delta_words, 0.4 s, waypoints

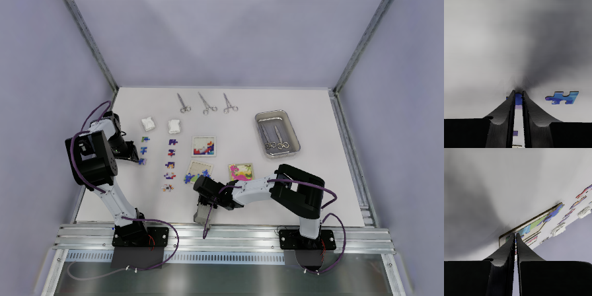R -80 928 382, -48 80 36, -84 -54 7, 0. L -383 925 499, -6 100 -1, 1 1 100, 7. Camera 942, 0 86 52, 100 0 0

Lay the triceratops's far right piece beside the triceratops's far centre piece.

R right 1 down 3 near 1 tipnear 1 tipright 1 L left 3 down 2 away 1 tipaway 0 close 7
